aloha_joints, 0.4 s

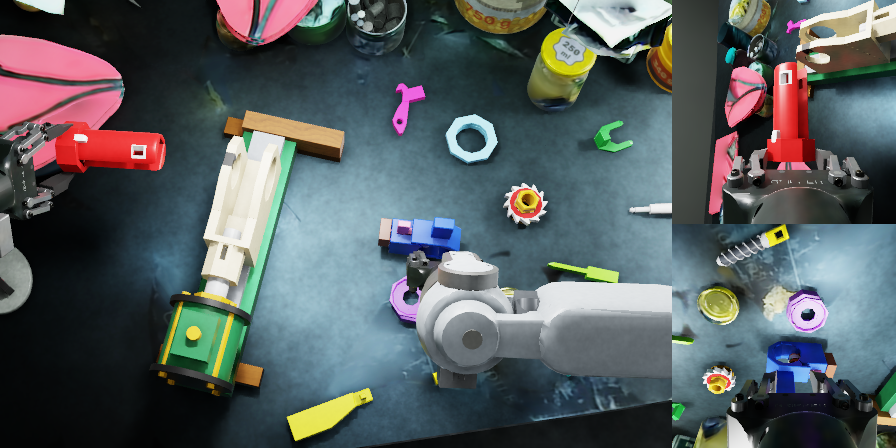R joints -23 42 -49 126 -69 0 -87, 387 -169 105, 47 -11 -88, 26 97 2, 40. L joints -11 -18 67 -94 -8 -7 30, 589 239 214, 52 -52 -68, -70 19 -69, 56. Camera 91 33 1278, 30 -7 -95, -23 -97 0
[-0.197, -0.321, 1.172, -1.642, -0.147, -0.128, 0.522, 0.55, -0.410, 0.735, -0.848, 2.203, -1.196, -0.002, -1.527, 0.39]

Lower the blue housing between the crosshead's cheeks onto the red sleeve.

[-0.197, -0.321, 1.172, -1.640, -0.147, -0.129, 0.521, 0.15, -0.049, 0.767, -1.173, 2.169, -1.043, -0.245, -1.519, 0.38]
